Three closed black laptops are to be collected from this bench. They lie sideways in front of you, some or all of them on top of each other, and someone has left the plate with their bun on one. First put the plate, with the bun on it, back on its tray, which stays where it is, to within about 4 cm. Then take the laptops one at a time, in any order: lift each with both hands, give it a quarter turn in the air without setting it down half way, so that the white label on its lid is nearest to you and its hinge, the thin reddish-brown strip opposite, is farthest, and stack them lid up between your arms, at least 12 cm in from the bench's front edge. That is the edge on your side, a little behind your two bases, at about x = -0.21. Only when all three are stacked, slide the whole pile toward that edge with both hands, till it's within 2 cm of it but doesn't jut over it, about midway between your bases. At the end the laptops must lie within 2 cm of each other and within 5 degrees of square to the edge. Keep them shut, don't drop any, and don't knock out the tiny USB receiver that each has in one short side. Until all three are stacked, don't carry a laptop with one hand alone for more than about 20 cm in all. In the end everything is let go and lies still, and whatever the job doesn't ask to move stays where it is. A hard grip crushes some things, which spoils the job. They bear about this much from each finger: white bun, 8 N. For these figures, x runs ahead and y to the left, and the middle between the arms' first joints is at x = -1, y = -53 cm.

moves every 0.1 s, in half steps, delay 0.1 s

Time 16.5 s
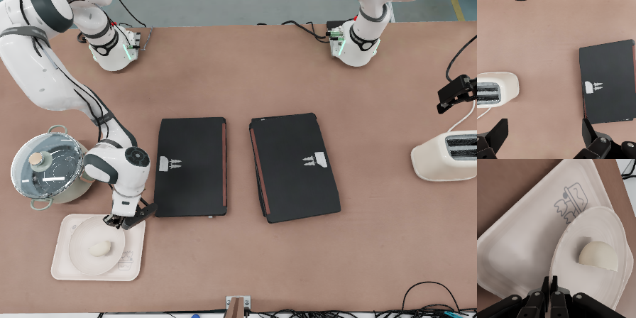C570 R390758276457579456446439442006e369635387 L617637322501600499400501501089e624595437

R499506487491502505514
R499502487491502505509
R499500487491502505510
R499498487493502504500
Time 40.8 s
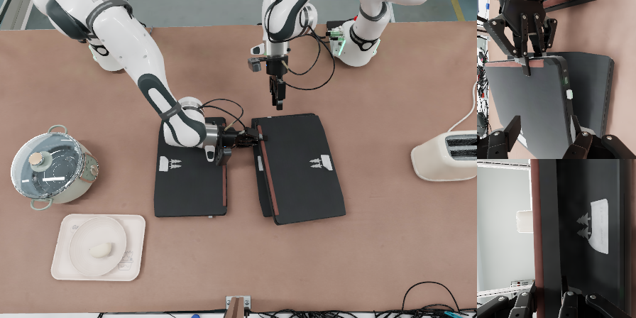C570 R524742352597525502475597499029e406635402 L534726377505570429489571569065e606595447

R493444498517506477490 L510436475509500495500
R493444498516506478490 L517466480509498495500
R492442497520506477490 L514478458512502495500
R492438497523506477490 L514486440514506495500
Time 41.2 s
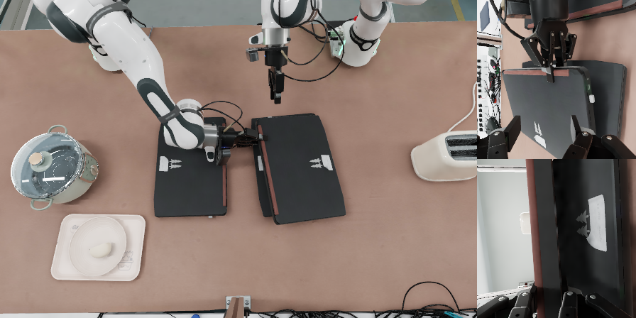C570 R524743352598521502479598504029e405636401 L530715375502569428493572569065e609593457

R492434497527508476490 L512486423517510495500
R492434497528508475490 L526488408516514497500
R490434495531508475490 L542494402516518497500
R489434494533508474490 L553502400513522497500
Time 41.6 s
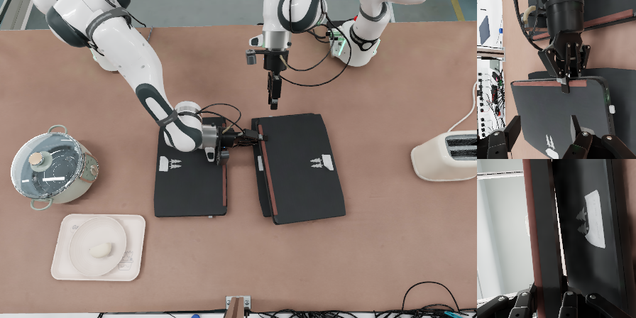C570 R524742352599516501484598511029e404638399 L527710366496572430499570572065e610592456

R489438494528506478490 L553510424510516496500
R488440495525506480490 L557516426510516496500
R500500500500500500490 L500500500500500500500
R500500500 L500500500500500500500
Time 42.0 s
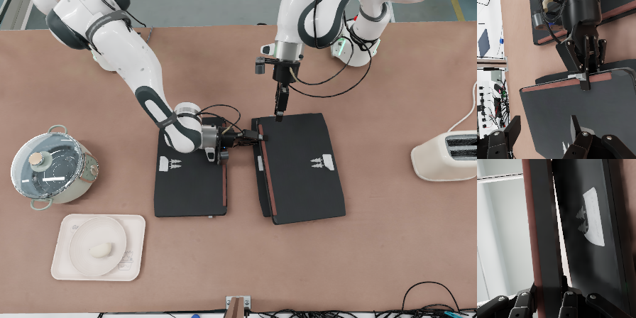C570 R524742352599514500486598513029e404639398 L531707354489573432508568572065e612592454

L499504508
L519510497501494499500
R497492497504500496490 L535514488503490497500
R497490497506500495490 L538516488503490497500
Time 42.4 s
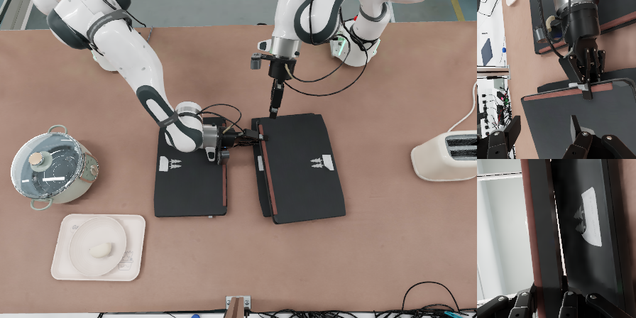C570 R525743353599516500484598510029e404639399 L526706357485572432509569572065e612592454

R497490497506500495490 L538516488503490497500
R497490497506500495490 L538516488503490497500
R497490497506500495490 L535516491503492497500
R497490497504500496490 L524516497503494497500
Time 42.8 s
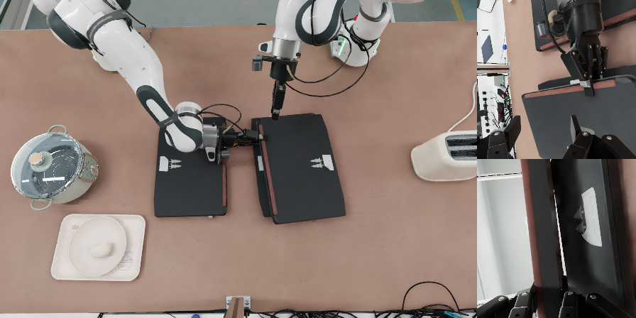C570 R525743353599516500484598511029e404639399 L529706355488572432508569572065e612592454

R497492497504500496490 L514514504
R497492497504500496490 L504508507
R499492499 L498504507
R499494499 L497502503
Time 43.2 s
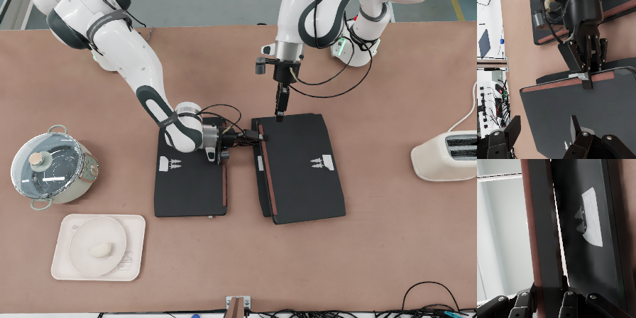C570 R525743353599515500485598512029e404639399 L531708355489573432508569572065e612592454

R495476497512502489490 L514506477504504502500
R492458494521504484490 L531512454506510500500
R489444494528506478490 L545518433510516499500
R486434496533508474490 L550524421511522498500
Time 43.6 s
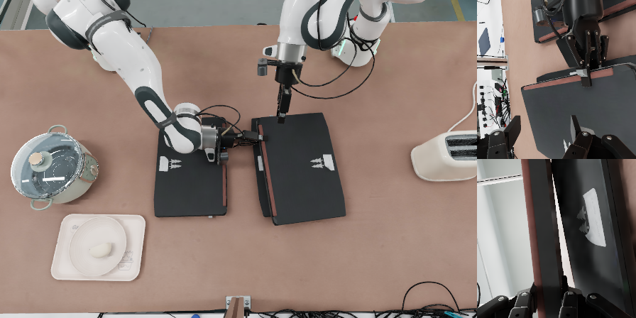C570 R524740351599511500489598519029e403639398 L534707351489573433509568573065e613592452

R489444502524506479490 L549524414511528498500
R492456509514506485490 L540520409507534499500
R495468515505504490490 L533512404506538500500
R496474520500502494490 L516510424504532502500
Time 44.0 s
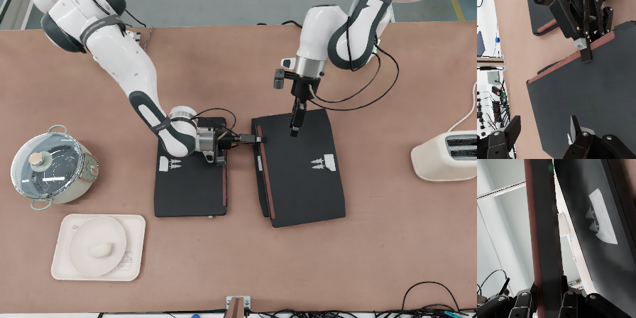C570 R523736349600505499496595529029e401639396 L543709341483576437516566574065e615593447

R497474521499502493490 L519510425504534502500
R497474521499502493490 L523512424501536501500
R497476521 L534512417500540503500
R496480520 L527512431500532503500
